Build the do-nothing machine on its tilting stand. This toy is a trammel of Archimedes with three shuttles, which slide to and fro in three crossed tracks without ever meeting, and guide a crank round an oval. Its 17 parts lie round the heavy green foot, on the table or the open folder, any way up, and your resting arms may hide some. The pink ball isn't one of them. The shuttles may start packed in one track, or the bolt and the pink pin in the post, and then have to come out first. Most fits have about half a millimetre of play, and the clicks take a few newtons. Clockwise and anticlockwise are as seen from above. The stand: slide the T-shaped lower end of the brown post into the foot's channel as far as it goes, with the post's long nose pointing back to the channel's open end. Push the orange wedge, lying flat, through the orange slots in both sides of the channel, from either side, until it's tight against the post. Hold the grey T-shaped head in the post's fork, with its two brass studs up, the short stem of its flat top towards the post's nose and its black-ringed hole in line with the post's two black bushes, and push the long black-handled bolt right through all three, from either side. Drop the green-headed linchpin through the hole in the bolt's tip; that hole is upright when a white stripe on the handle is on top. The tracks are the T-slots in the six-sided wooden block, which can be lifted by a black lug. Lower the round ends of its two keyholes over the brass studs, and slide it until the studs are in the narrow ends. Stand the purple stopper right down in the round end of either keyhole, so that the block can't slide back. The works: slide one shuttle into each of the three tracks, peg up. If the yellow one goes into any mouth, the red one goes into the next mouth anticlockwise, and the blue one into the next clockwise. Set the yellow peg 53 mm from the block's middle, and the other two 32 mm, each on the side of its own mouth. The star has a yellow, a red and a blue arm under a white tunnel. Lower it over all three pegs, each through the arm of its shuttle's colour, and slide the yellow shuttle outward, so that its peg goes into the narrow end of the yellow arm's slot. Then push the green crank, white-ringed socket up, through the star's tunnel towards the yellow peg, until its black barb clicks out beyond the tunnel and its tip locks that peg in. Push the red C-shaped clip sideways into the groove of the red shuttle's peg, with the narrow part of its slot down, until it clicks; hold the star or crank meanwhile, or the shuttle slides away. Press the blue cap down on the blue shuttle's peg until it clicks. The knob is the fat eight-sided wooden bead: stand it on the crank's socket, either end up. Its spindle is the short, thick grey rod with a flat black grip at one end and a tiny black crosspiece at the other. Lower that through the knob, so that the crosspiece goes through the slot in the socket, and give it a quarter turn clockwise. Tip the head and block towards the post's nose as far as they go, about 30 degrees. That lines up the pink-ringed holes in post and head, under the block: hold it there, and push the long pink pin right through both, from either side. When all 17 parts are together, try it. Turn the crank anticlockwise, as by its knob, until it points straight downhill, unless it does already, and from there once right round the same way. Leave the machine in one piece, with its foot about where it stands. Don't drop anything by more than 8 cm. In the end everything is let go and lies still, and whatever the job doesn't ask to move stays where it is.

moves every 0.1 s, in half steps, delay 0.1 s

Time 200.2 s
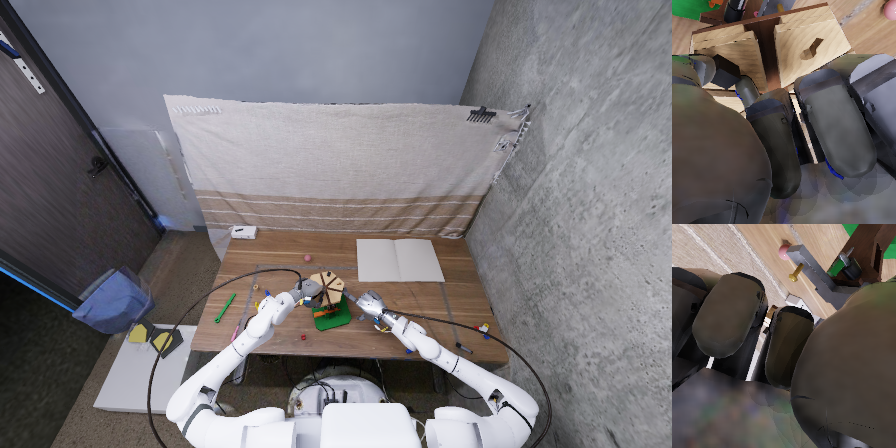C548 R525779381460586532540548422093e636738281 L490769381517599502522495597018e400736282

L517518511
L514512509
L510508506
L505506504
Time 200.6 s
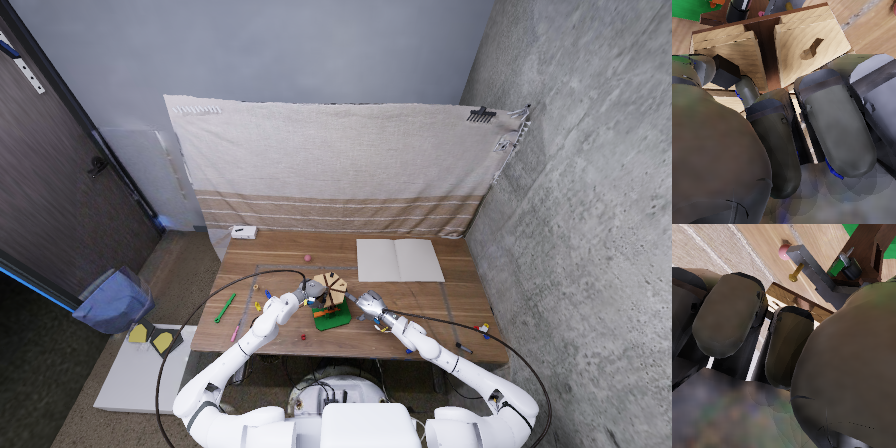C548 R525779381460586532540548422093e636738281 L492773382517599501522495597018e402738284

L505508504
L504508503
L504508503
L504506503
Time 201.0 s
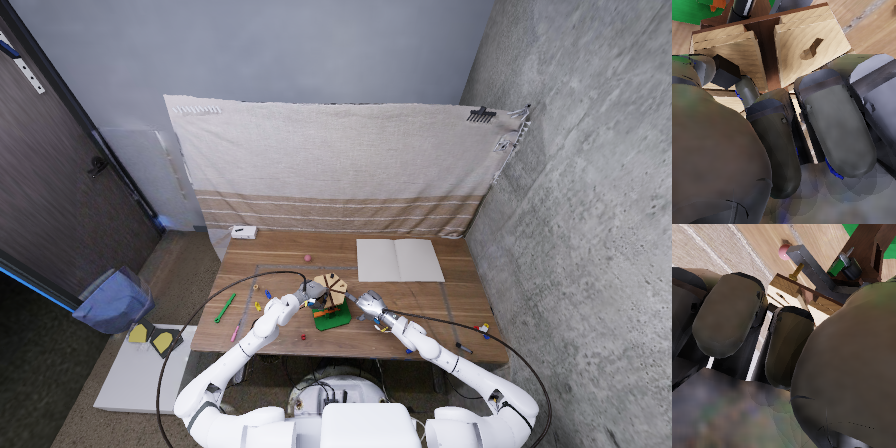C548 R525779381460586532540548422093e636738281 L492776383517599502522495597018e402739283

L504500503
L504494503
L505492504
L505492504
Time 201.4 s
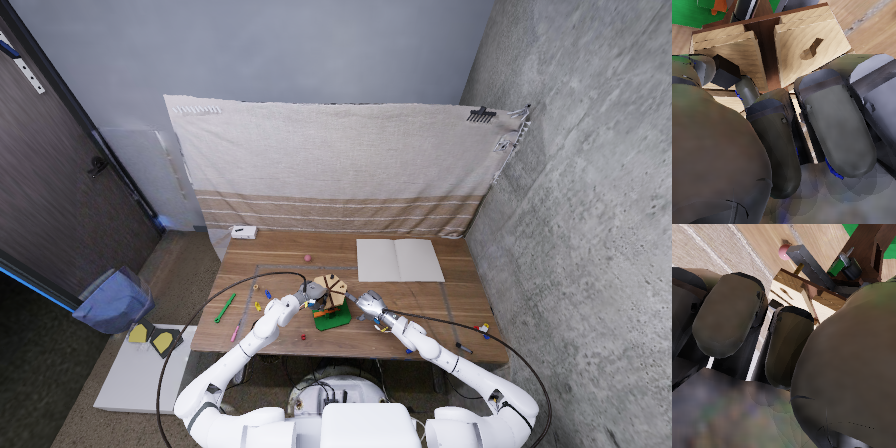C548 R525779381460586532540548422093e636738281 L492777383517599501522495597018e402739283

L502494504
L501496502
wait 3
L497502499501502497490
L496504497
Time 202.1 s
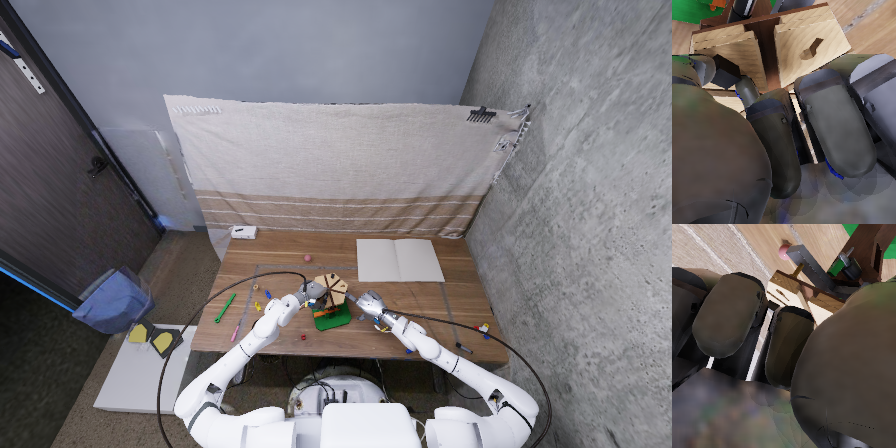C548 R525779381460586532540548422093e636738281 L493776383518598503523493597018e402739283

L494512497
L495514498
L497516499
L496518497
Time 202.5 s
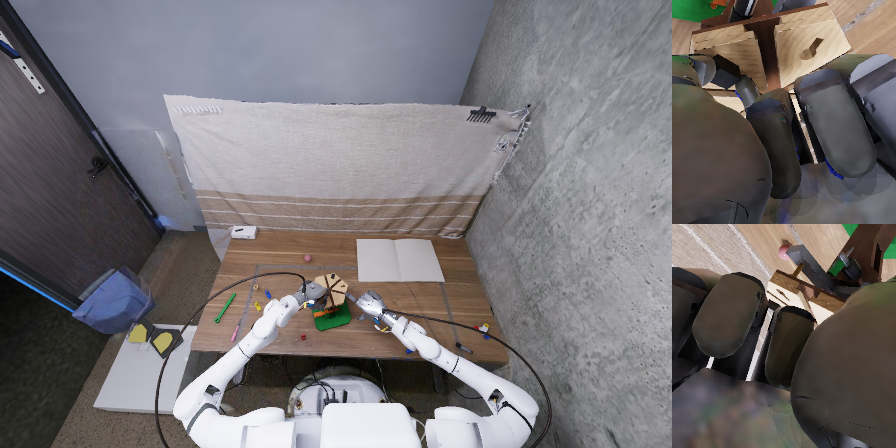C548 R525779381460586532540548422093e636738281 L492777383519598503523493597018e402739282

L498514496
L500512496
L498512496
L497512495
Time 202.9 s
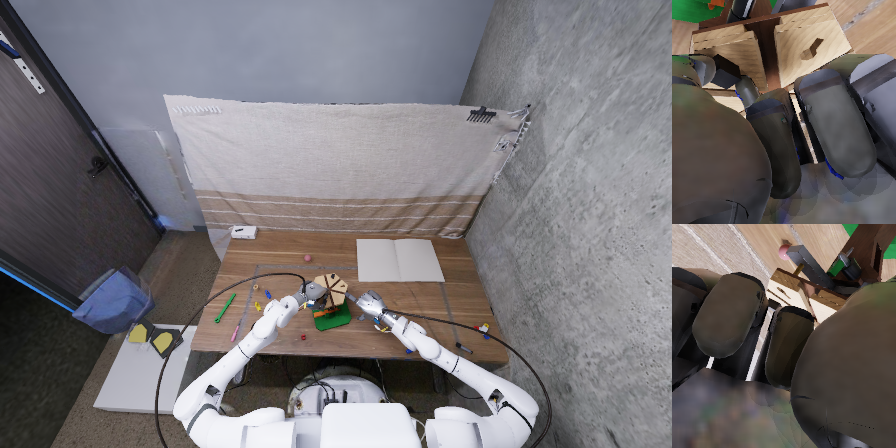C548 R525779381460586532540548422093e636738281 L492778383519598504523492597018e402739282

L497512495
L497512495
L497510495
L497510495
L498510496
L498510496
L498510496
L498510496
L498510496
L498510496
L498510496
L498510496
L498502496
L498496496
L498490496
L498484496
L500484500
L503482505
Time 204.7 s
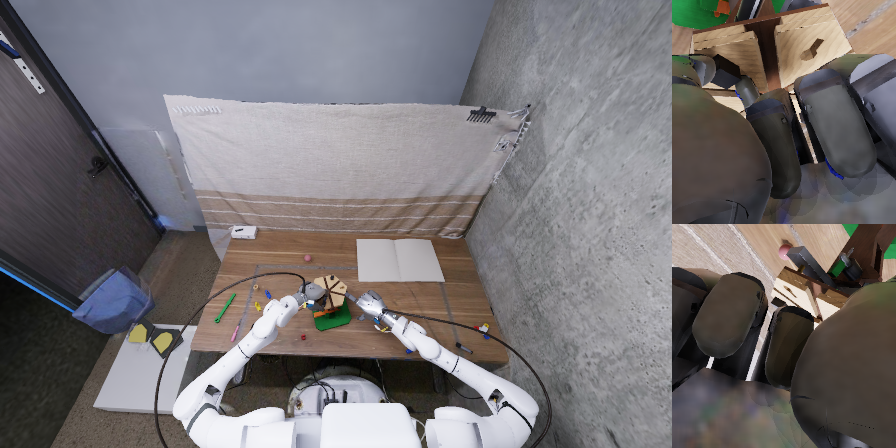C548 R525779381460586532540548422093e636738281 L491778382518598501523495597018e402739282

L503484505
L503484505
L503486505
L503486505
L502488504
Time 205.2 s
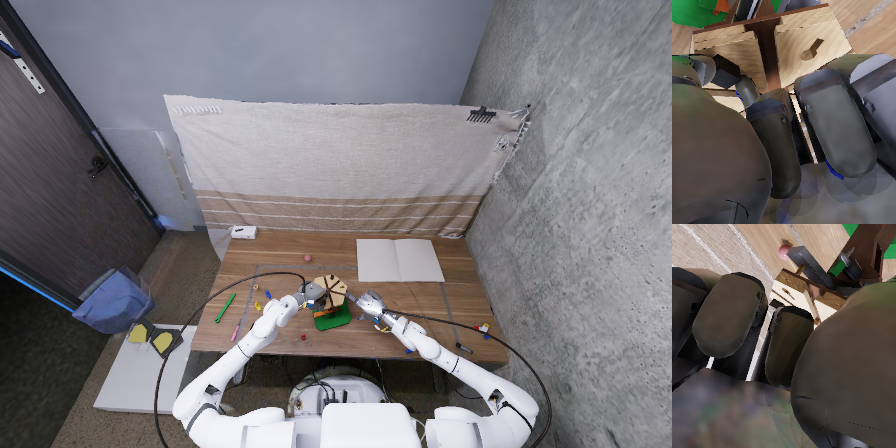C548 R525779381460586532540548422093e636738281 L491777382518598501523494597018e402739282

L501492502
L501494502
hold
hold
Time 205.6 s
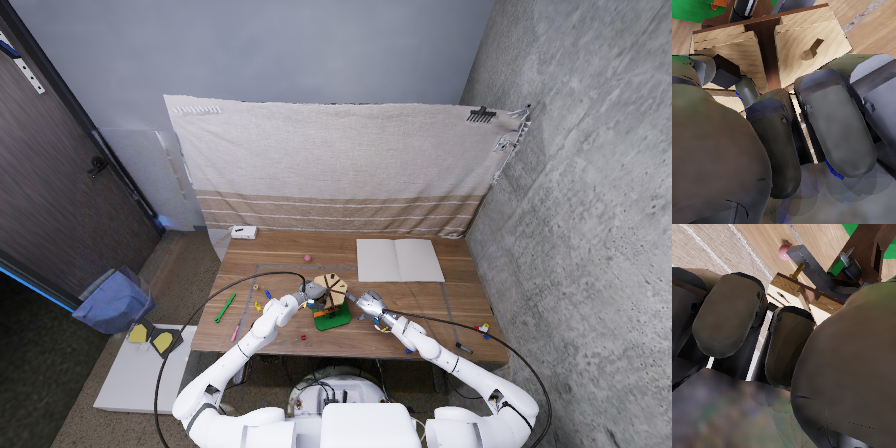C548 R525779381460586532540548422093e636738281 L492776383519598502523493597018e402739282

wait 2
L500504500
L500508500501500497490
L499514498
L496518497
L497516499
L498516501
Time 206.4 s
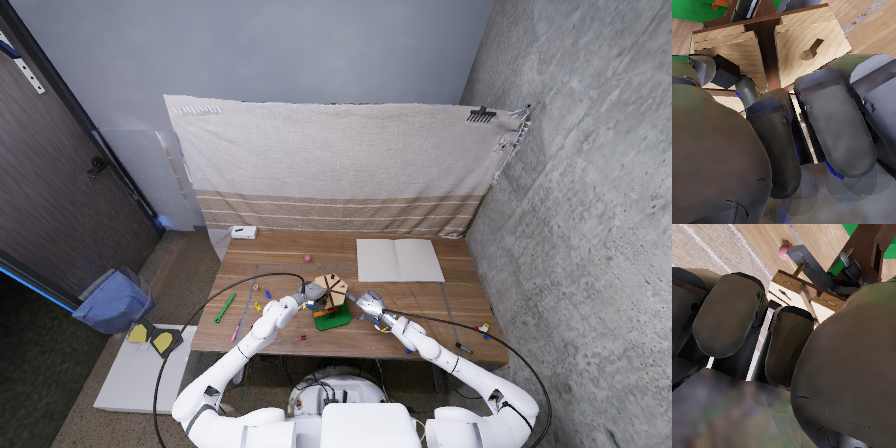C548 R525779381460586532540548422093e636738281 L492778383520598503523493597018e401739281

L500514500
L501510497
L502506499
hold
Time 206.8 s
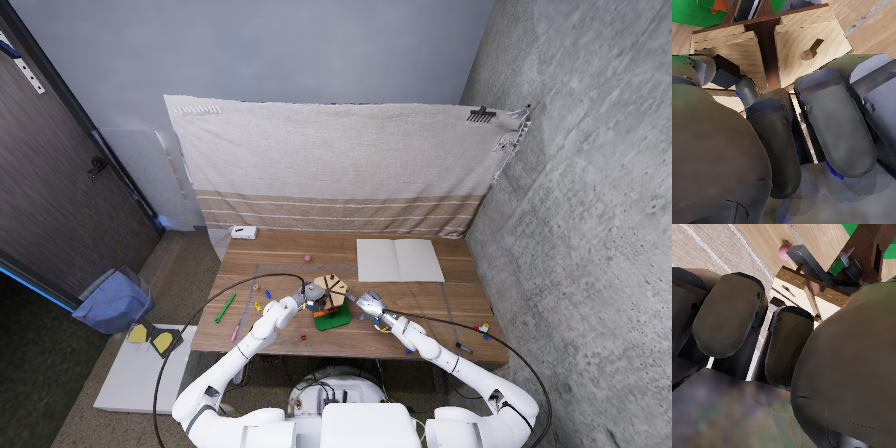C548 R525779381460586532540548422093e636738281 L491779383520598503523493597018e402739281

hold
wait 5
L500506500
L500512500
L499510498
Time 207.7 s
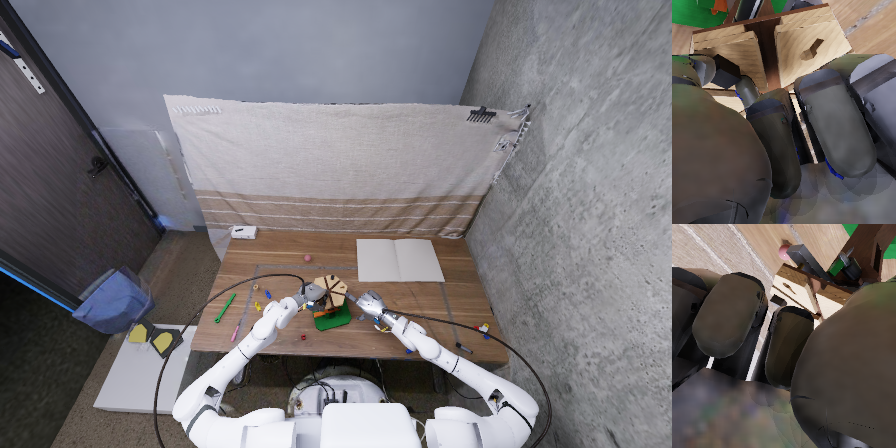C548 R525779381460586532540548422093e636738281 L492780383520598503523493597018e402740281

L499512498
L500512500
L500514500
L499512498
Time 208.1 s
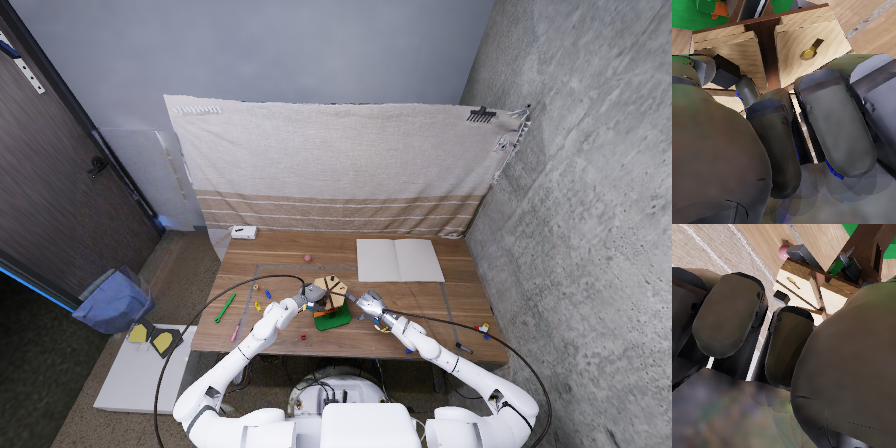C548 R525779381460586532540548422093e636738281 L492782383520598503523493597017e402740281

L499508498
L499504498
hold
hold
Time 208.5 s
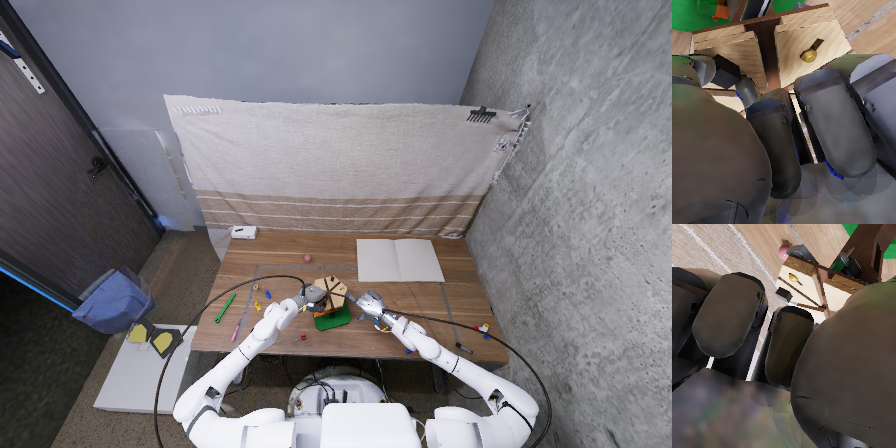C548 R525779381460586532540548422093e636738281 L492783383520598503523493597017e402741281

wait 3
L505500502
L509500504
L513500502
L511500503
L510500502
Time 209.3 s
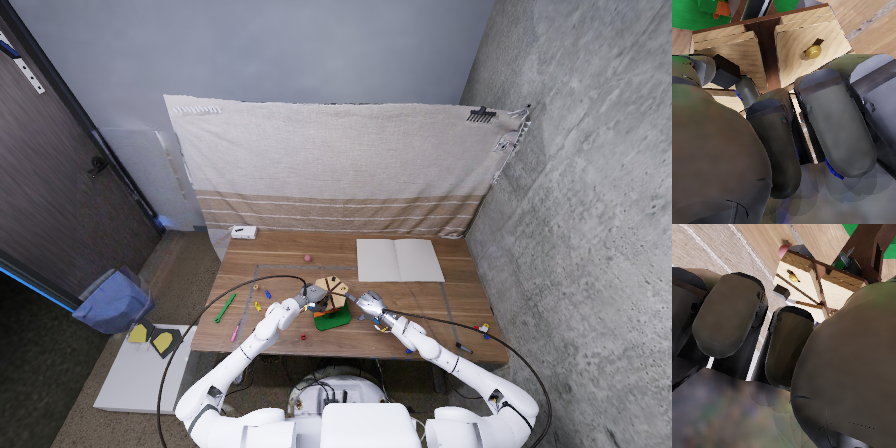C548 R525779381460586532540548422093e636738281 L493783383520598503523493597017e403742282

L510500502
L508500502
L507500501
L505500502
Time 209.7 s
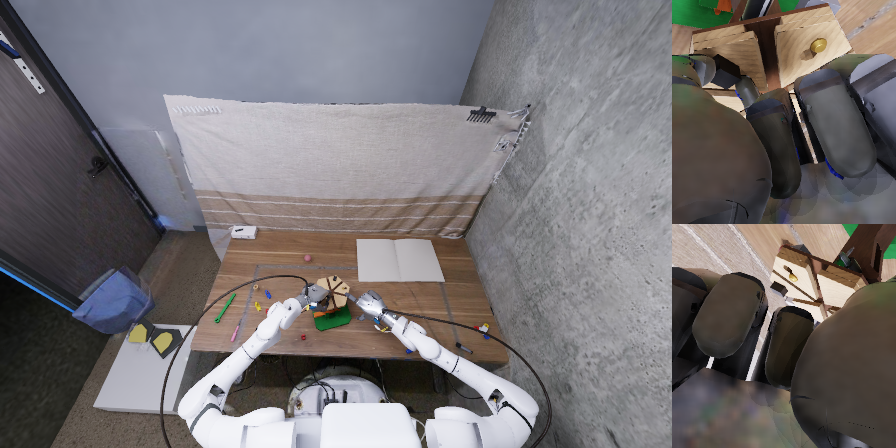C548 R525779381460586532540548422093e636738281 L495783384520598503523493597017e404743282

L505500502
L508500502
L508500502
L507500501
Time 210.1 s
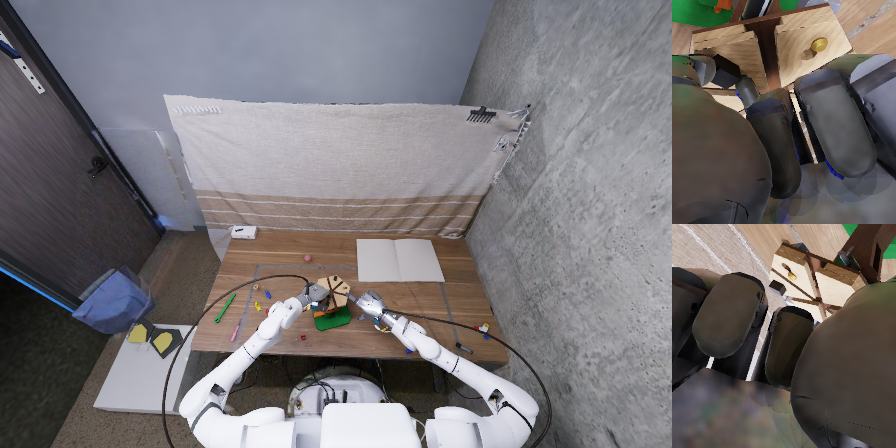C548 R525779381460586532540548422093e636738281 L495783384519598503523493597017e404743283

L504502500
L504502500
L504502500
L504502500
L504502500
L504502500
L504502500
L504502500
L504502500
L504502500
L504502500
L504502500
L504502500500500500519
L504502500500500500519
L504502500499500498514
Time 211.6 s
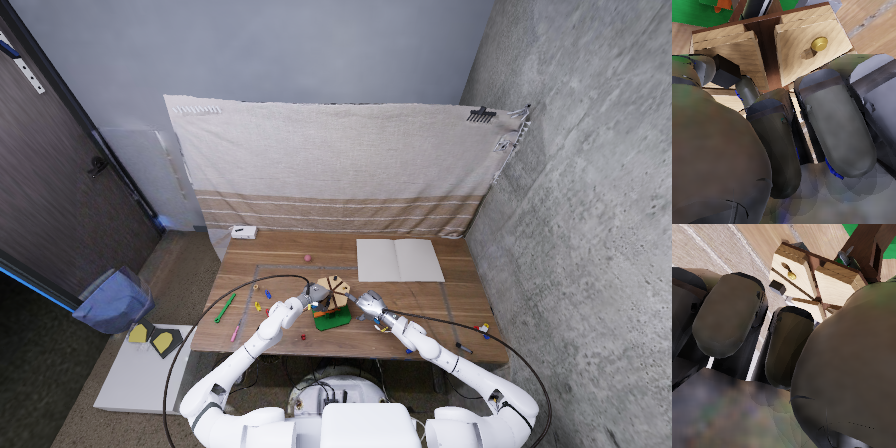C548 R525779381460586532540548422093e636738281 L496783384519598503523493597030e405743283

hold
hold
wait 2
L500496500
L500492500
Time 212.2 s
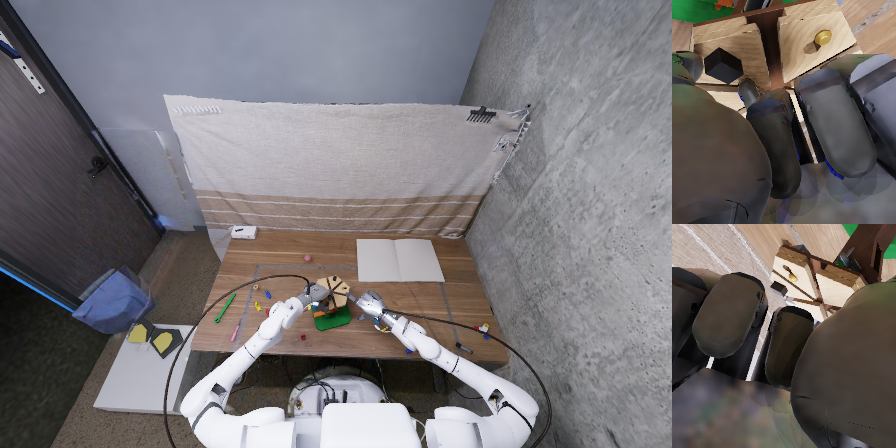C548 R525779381460586532540548422093e636738281 L496783384520598502523493597031e405743283

L500492500
L500494500
hold
hold
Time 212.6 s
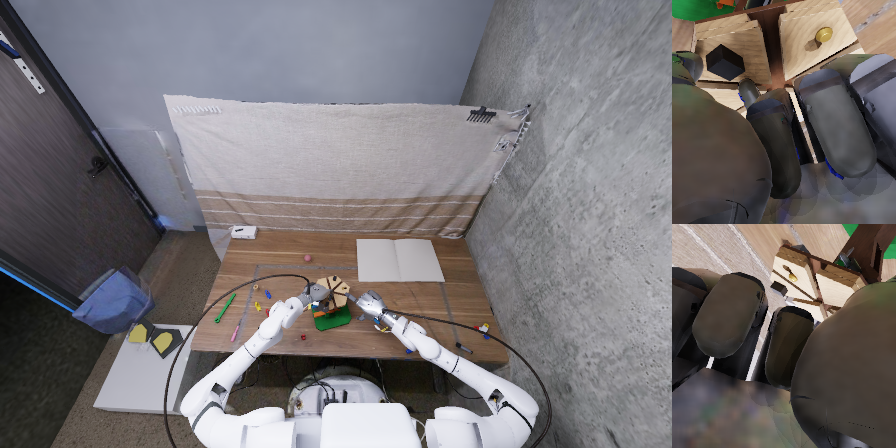C548 R525779381460586532540548422093e636738281 L496782384520598502523493597031e405743284

hold
hold
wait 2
R529510498496498500464 L494482501
R558522499490496498464 L491462500
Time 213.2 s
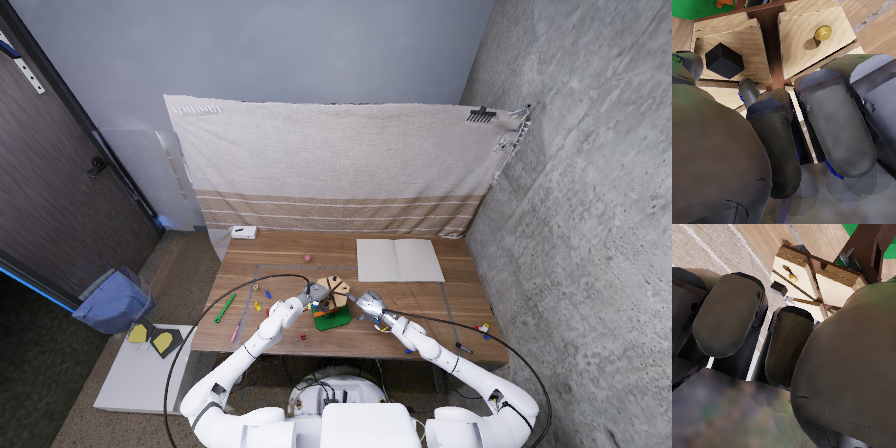C548 R526779380458586530540547422072e637736280 L496781383520598501523494597031e404743284

R556522504494500494487 L493466504
R557520506494500494500 L493470508504504500540
R560524498491498496500 L492474506503506501540
R574526503492498493500e514468484 L488470511503506501540
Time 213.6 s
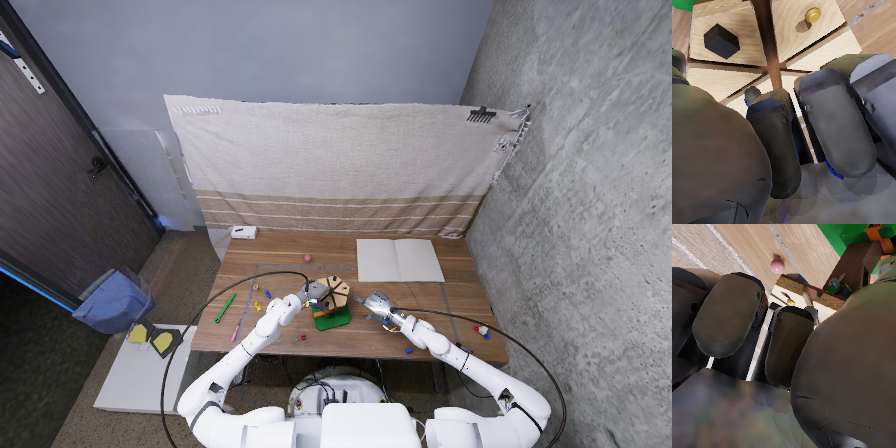C548 R537783380459588524542542420057e640729279 L495775384520598502525493596068e403740284

R575528501490498494500e511474483 L489474513504512500524
R577528500488498495500 L486476516506516499512
R577530500490498494500 L484478520506516499500
R576528503490498494500 L483478523506520499500
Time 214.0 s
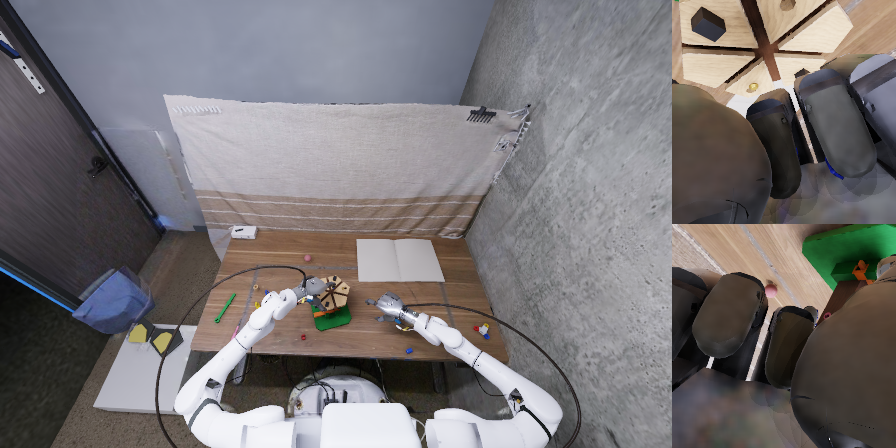C548 R550788380461591517545535418057e643724276 L493771385521598503535490593091e402737287

R577530500488498495500e502492492 L483476523507522501500
R574526503490500494500e500504491 L481478524507520501500
R574526503491500496500 L485478524506522499500
R572528498489498497500 L489478522505524497500
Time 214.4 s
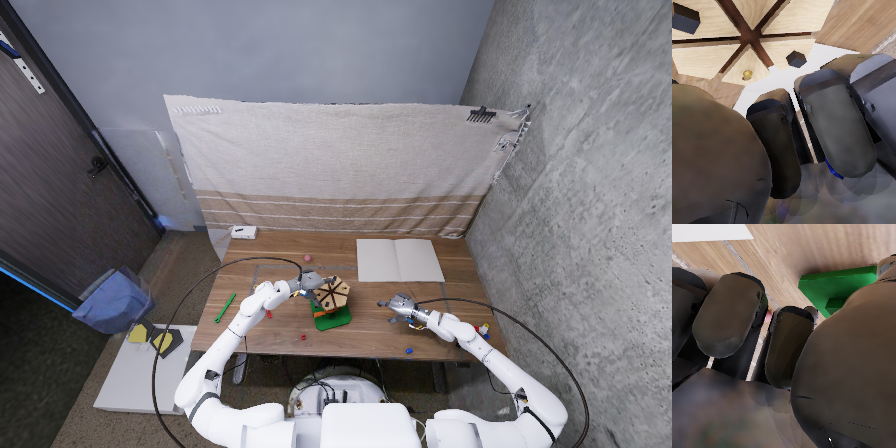C548 R564794379464593509548527417057e643722276 L490767388521598503550486585091e403734292

R571526501488498495500 L489478522505522497500
R573524504488500495500e493524504 L487480523506522499500
R574522506489500497500e489534506 L489480522506522499500
R568522505491500500500 L489478522506522499500
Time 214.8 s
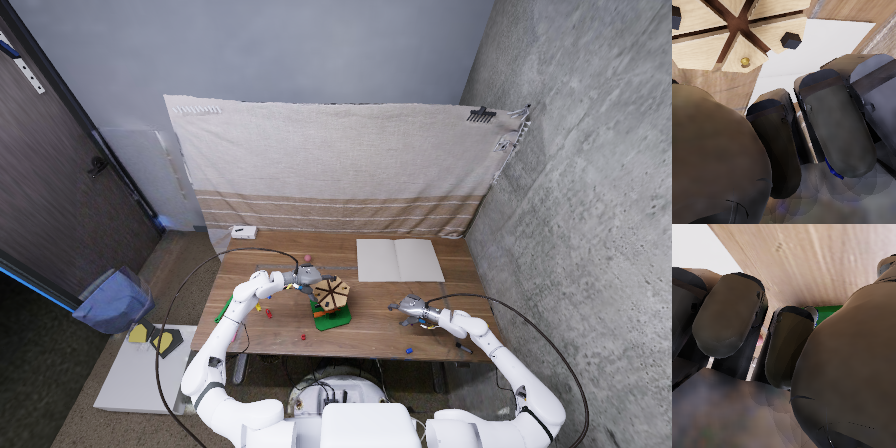C548 R578799378467594500550518416057e642724277 L488763391523597504563482575091e406732300

R568522505490498498500 L489478522506522499500
R569520506489498497500 L489478522505522497500
R566518510491500496500e484526529 L491478521505520497500
R566518510492500498500e481526533 L492480520504518500500
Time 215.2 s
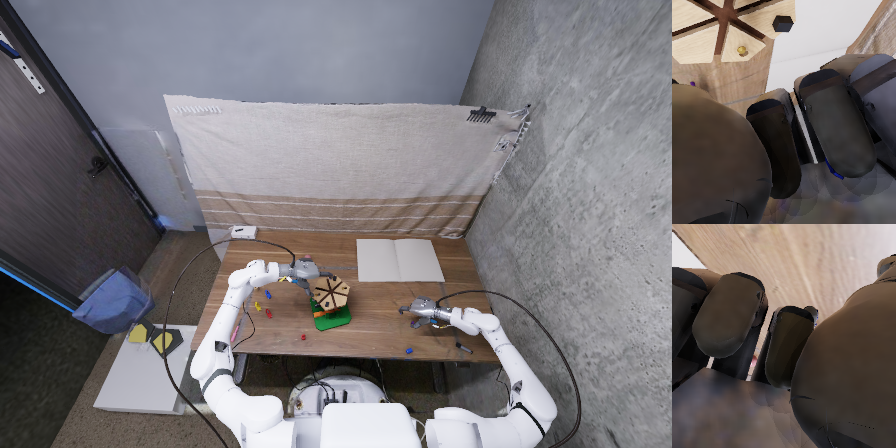C548 R592805377470595492553509416057e640728281 L485759395525597504574479564091e411728309

R558514510493500499500 L495482516504516500500
R551510511494500501500 L496486514504514498500
R535504511496500500500 L497490511502510499500
R528504510 L501494506
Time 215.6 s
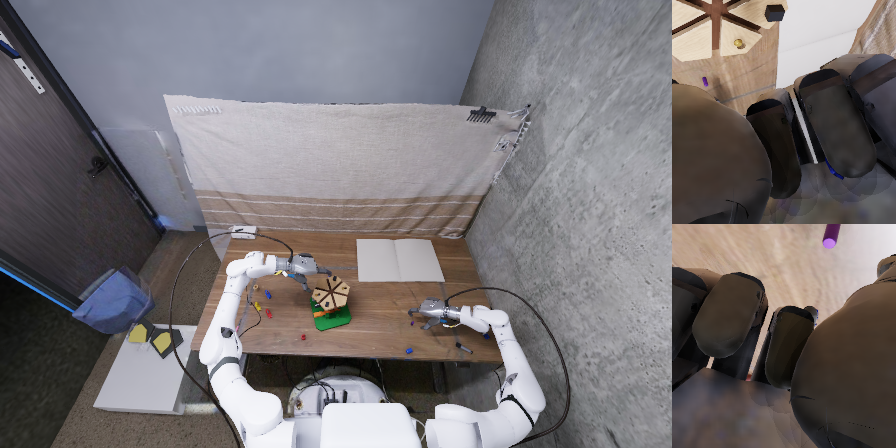C548 R602809377471595486553504416057e637731287 L484756397526597504580477556091e415723317

R524504507497500499500 L504498503e496484505
R522504504 Le493486499
R514500506498498501500 L497504499
R512500505e499486523
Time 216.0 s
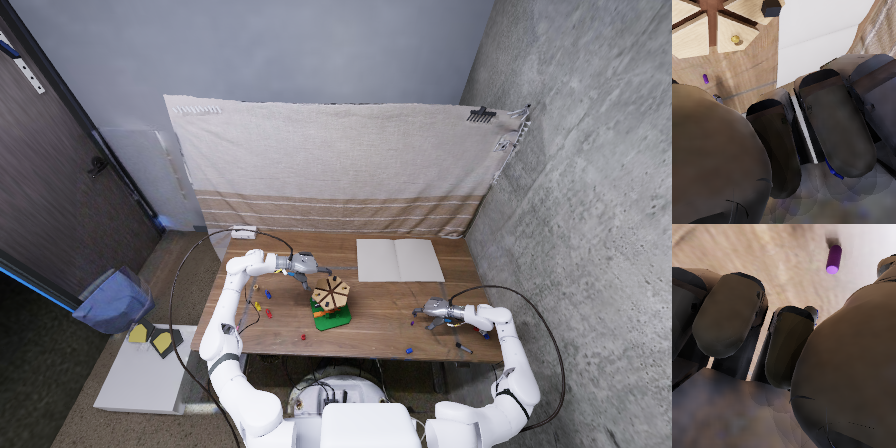C548 R607811377472595484554502416057e636731291 L484756397525597503580477555091e415721318

R510500506498500501500e500484521
R520502503
R522502502496500497500
R512500505
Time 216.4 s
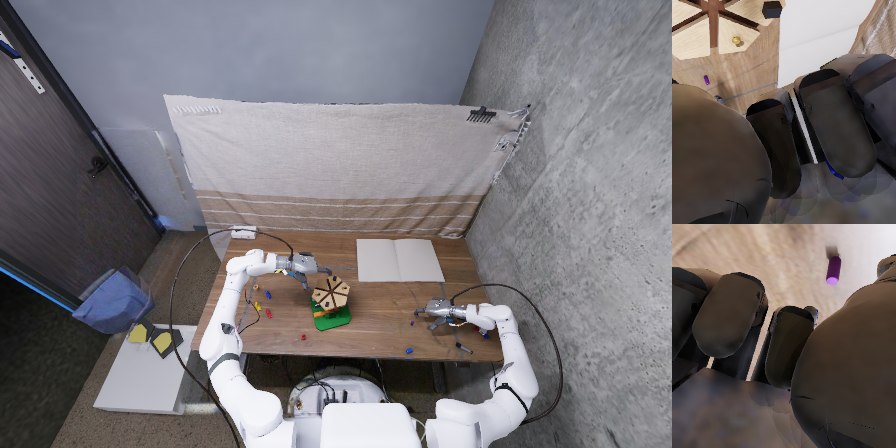C548 R610812377473594482554500416057e635729294 L485756397526597503580477555091e415721318

R501496506
R498494505e504492500 Le495490498
Le495490498
R504500500
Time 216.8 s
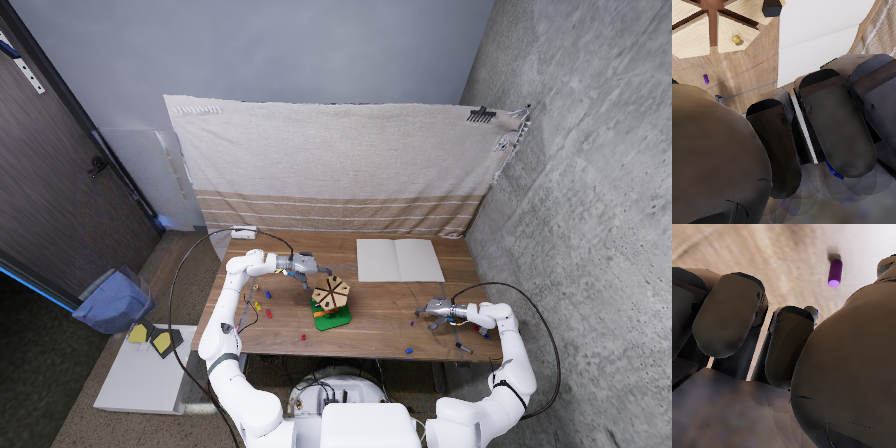C548 R609812377472594482555500416057e635729296 L484756397526597503580477555091e415720318

hold
hold
hold
hold
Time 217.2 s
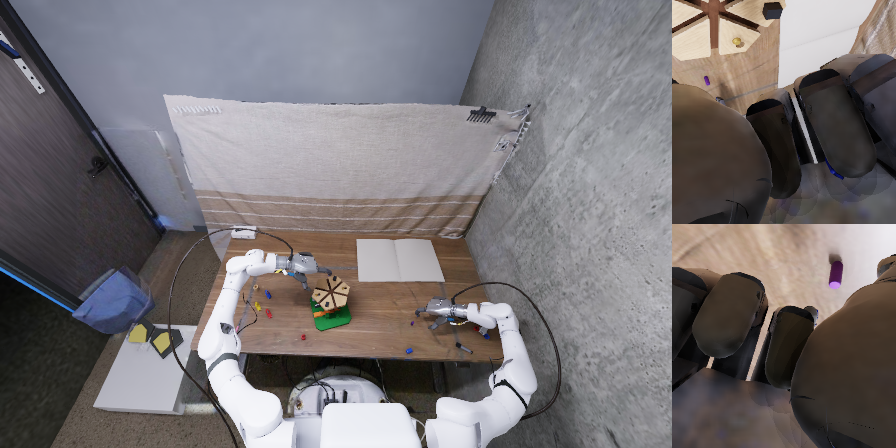C548 R610812377472594482554500416057e635728296 L484756397526597503580477555091e415720318

hold
hold
hold
R482510509501502502472
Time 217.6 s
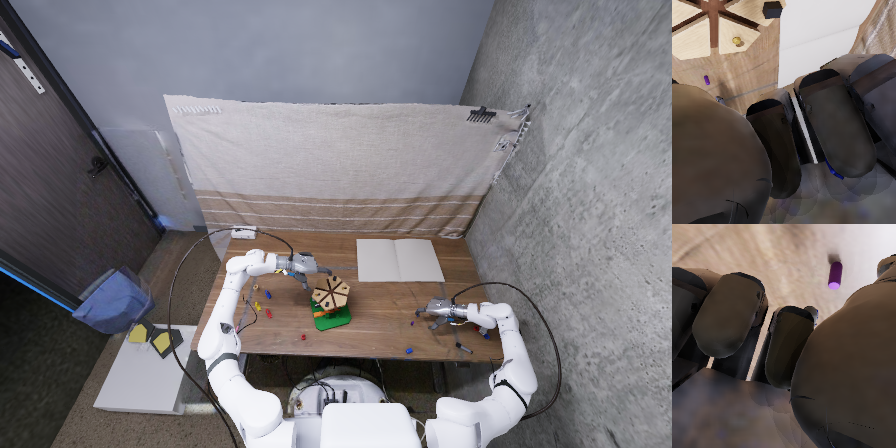C548 R610812377472594482554500416057e635729296 L484756397526597503580477555091e415720318

R464522517501502502472
R453534514500500500489
R454534511
R468526504498500501500
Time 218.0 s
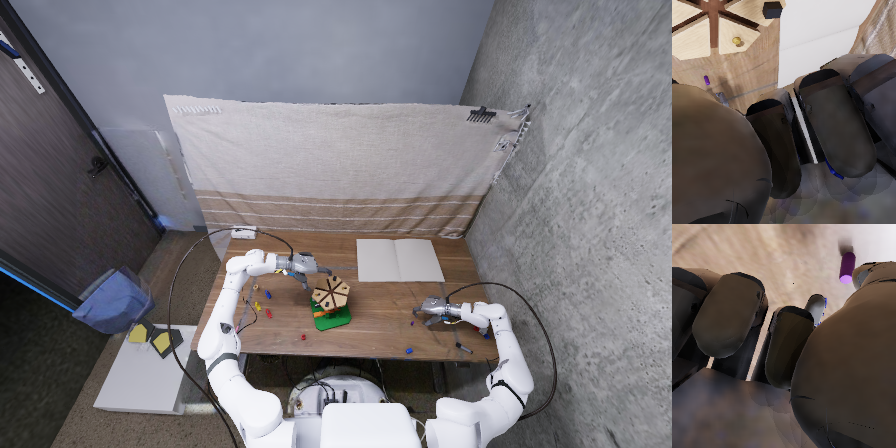C548 R603816381472595483553501415028e634731297 L484756397526597503580477555091e415720318

R478524501e499502503
R483526498e501500502
R488524495
R493514499
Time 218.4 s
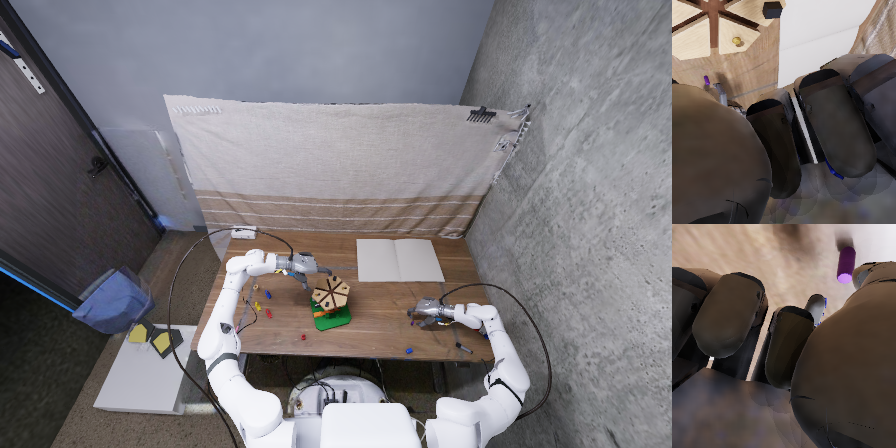C548 R600820381471594483553501415028e633732297 L484756397526597503580477555091e415720318

R493512499
R492516498
R491516496
R493514495
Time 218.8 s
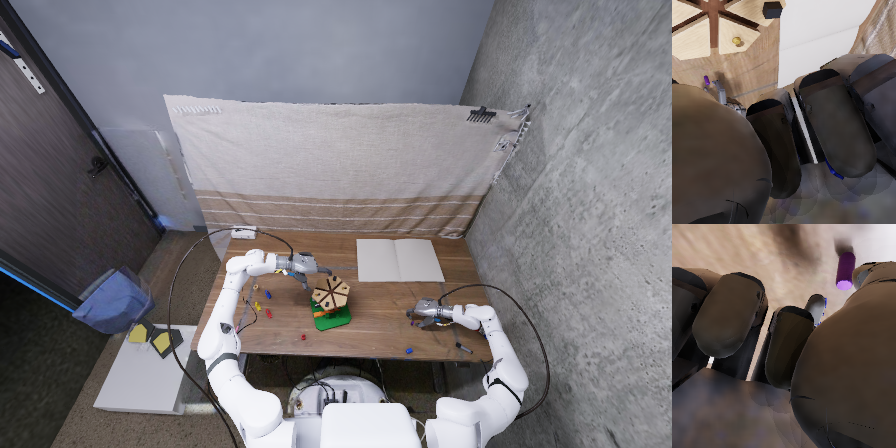C548 R599822381472594483553501415028e632733298 L484756397526597503580477555091e415720318

R493514495
R494514497
R494510497
R495506496
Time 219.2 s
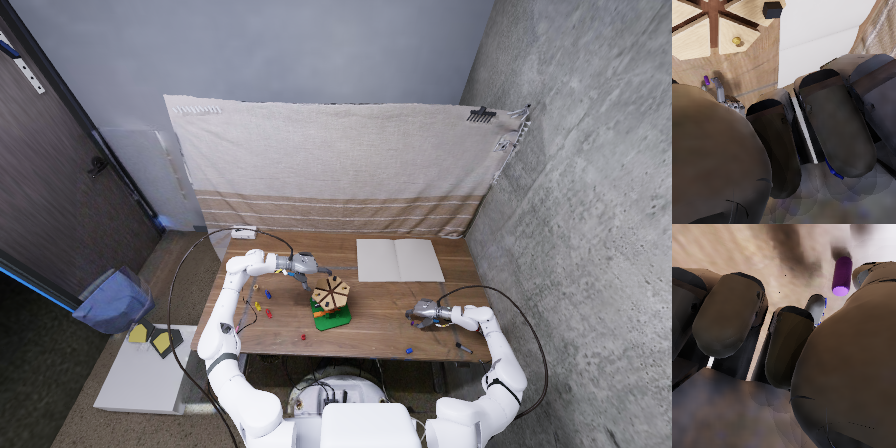C548 R598824381472594483553501415028e632733298 L484756397526597503580477555091e415720318

R496504497
R498504496
hold
hold
hold
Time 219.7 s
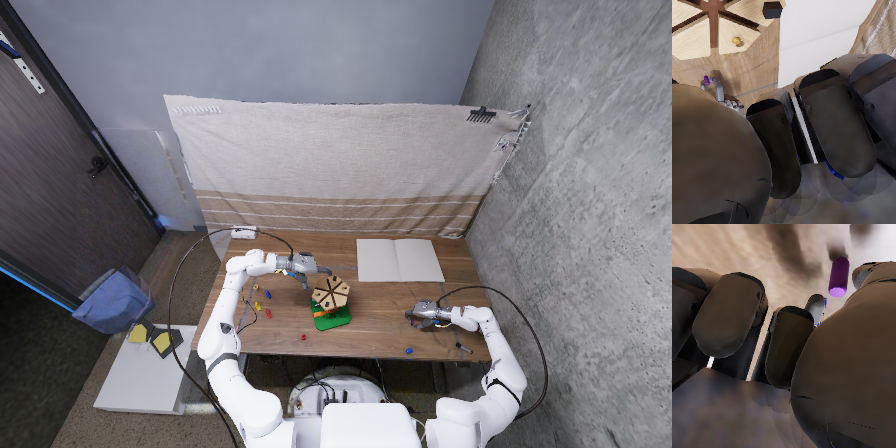C548 R598824381471594483553501415028e632734297 L484756397526597503580477555091e415720318

hold
hold
R498500501500502500472
R499500503500502500472
R504500498500500500494
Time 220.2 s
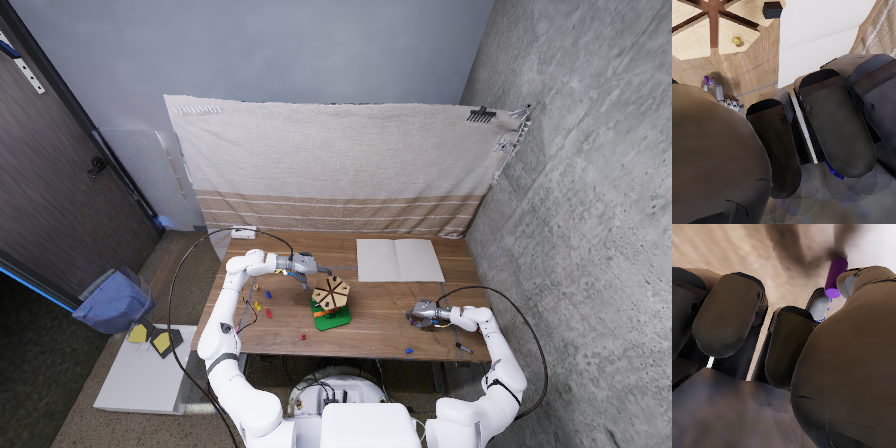C548 R598824381471594483553501415009e632734297 L484756397526597503580477555091e415720318

R504500500500500500494
R503500501500500500494
R498500501
hold
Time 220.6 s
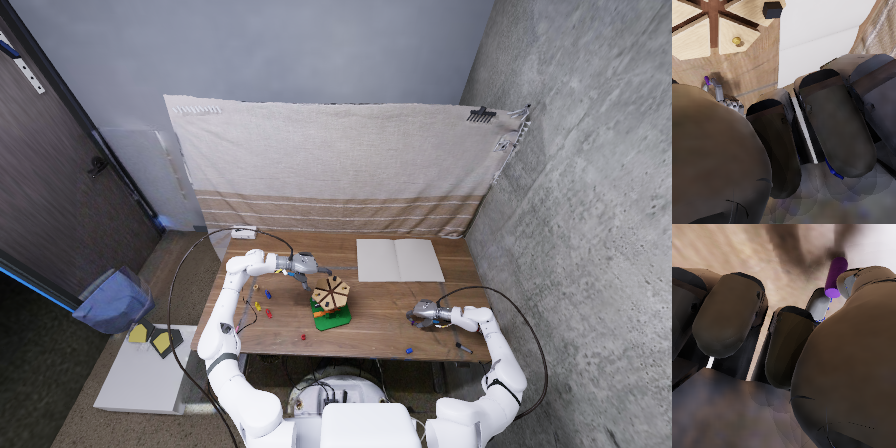C548 R598824381471594483553501415009e632734297 L484756397526597503580477555091e415720318

hold
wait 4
R500476500
R498452501
R488440507
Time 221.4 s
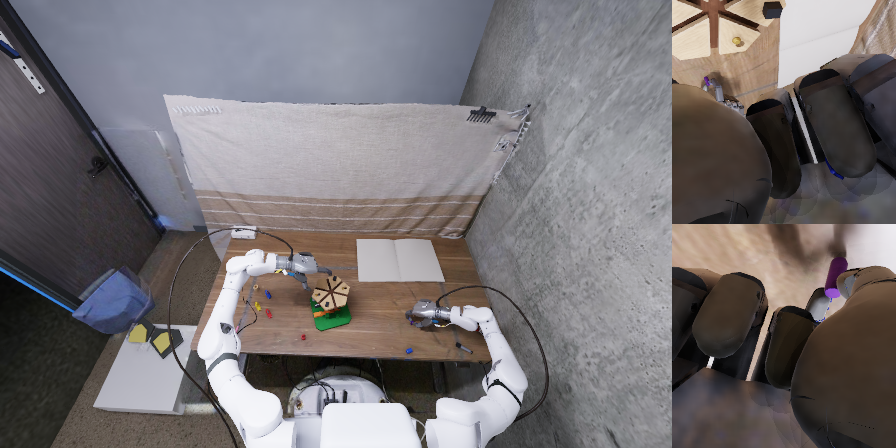C548 R597820381470594483553501415009e633733296 L484756397526597503580477555091e415720318

R473444510
R454454511
R444460514
R442464515502500499494
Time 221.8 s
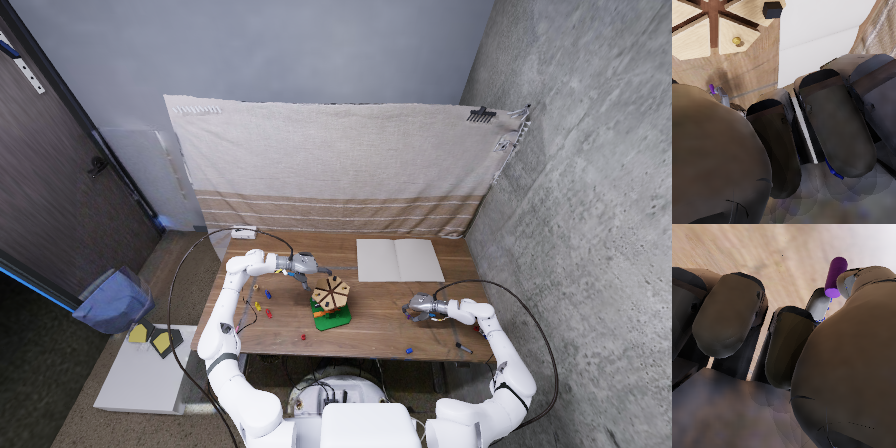C548 R588811384471594483552500415009e635730294 L484756397526597503580477555091e415720318

R440464516
R440464516
R437464518
R456472515
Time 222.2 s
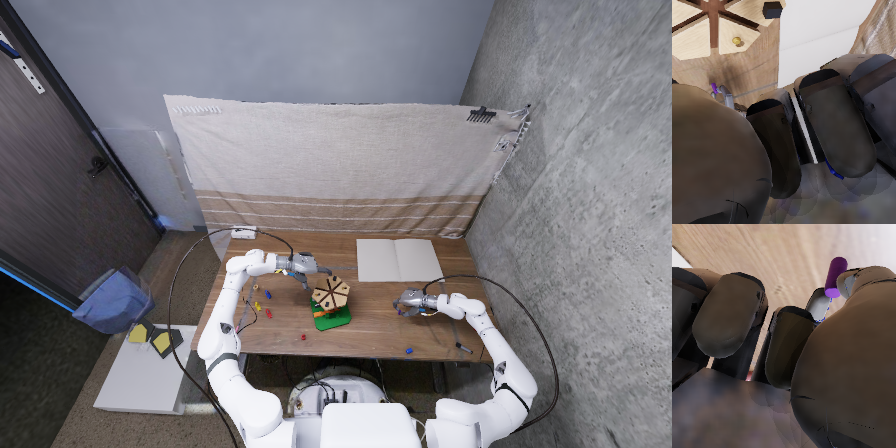C548 R577804387471594483552500414009e636730294 L484756397526597503580477555091e415720318

R454470516503500501494
R447466519
R430458521
R451468515504500503494
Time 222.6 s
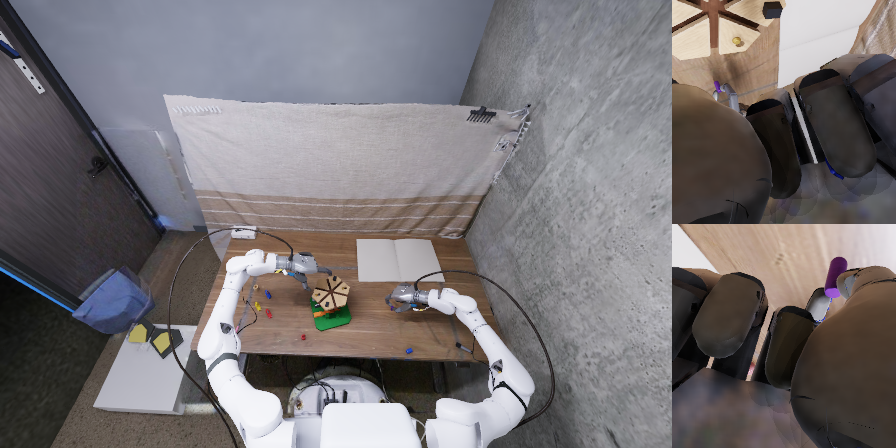C548 R567799390472594483551500414009e634730295 L484756397526597503580477555091e415720318

R451468515
R448468517
R432460521
R451468515
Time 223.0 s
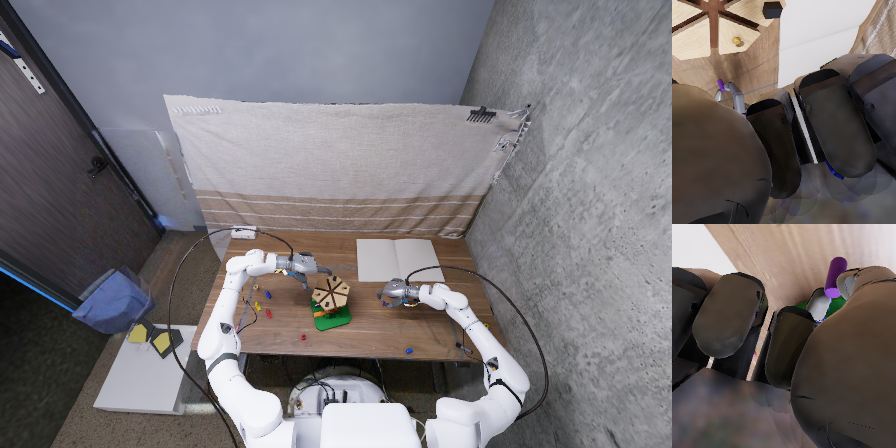C548 R557794393471594484550501414009e632732298 L484756397526597503580477555091e415720318

R450470513503498501494
R446468517
R429458520503500501494
R450468513
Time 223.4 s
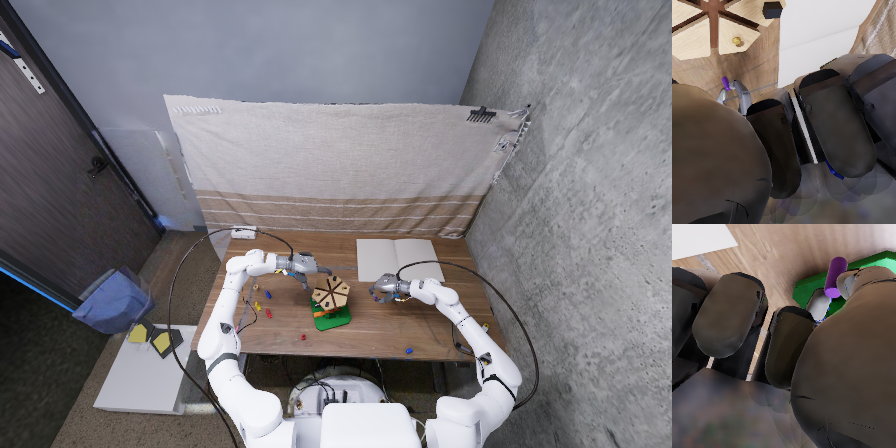C548 R547788396471595485550501413009e629733303 L484756397526597503580477555091e415720318

R449470511
R445470516
R429458520
R451468515504498503494
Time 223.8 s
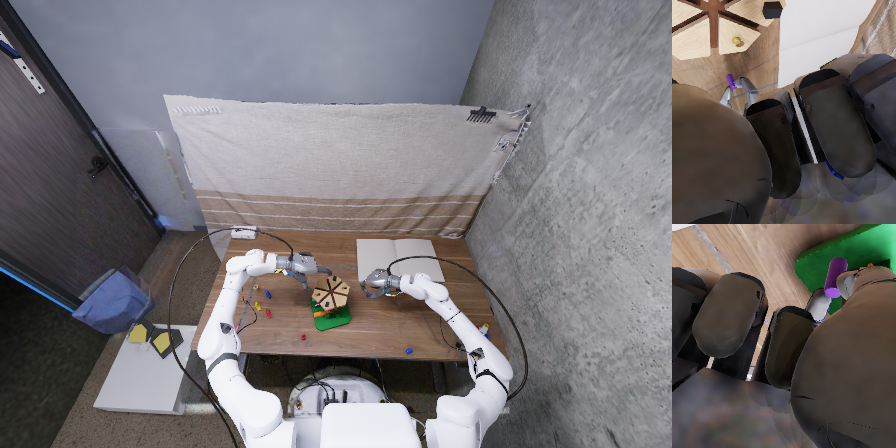C548 R537783399471595485550502413009e624735307 L484756397526597503580477555092e415720318

R451468515
R446468517
R429458520
R450470513503500501494
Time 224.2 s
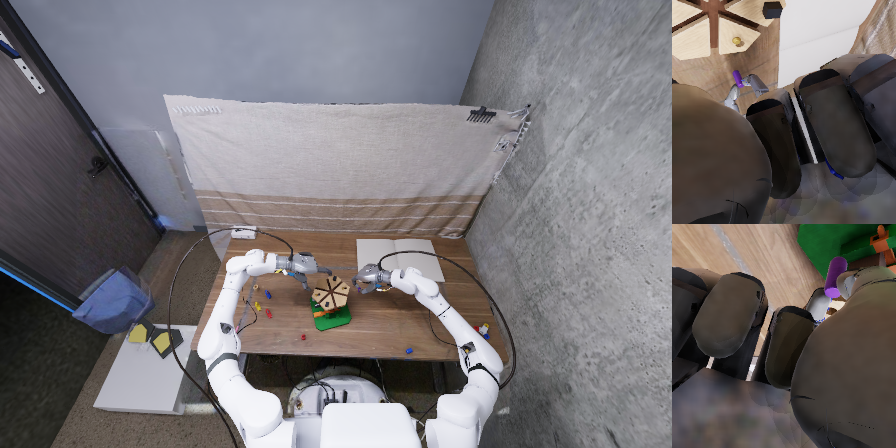C548 R527777402471595486550503414009e619735313 L484756397526597503580477555092e415720318

R456474512
R456478512
R452474512
R464478510
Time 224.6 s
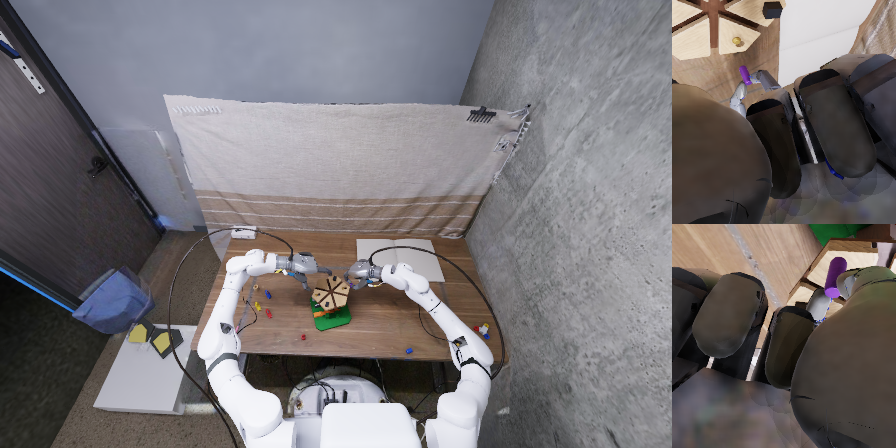C548 R519773404471595487550503413009e614735317 L484756397526597503580477555092e415720318

R475496509
R481508508
R486510503
R494510501
